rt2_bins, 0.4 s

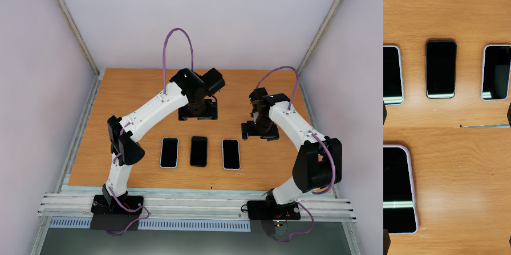R 259 -246 125, 3 -4 -100, 0 -100 4, 92. L 282 -7 236, 24 -10 -97, -1 -99 10, 91. Camera -197 4 928, 53 2 -85, 3 -100 0

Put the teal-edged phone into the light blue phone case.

0 128 128 128 128 128 128 0 128 126 130 127 131 127 0
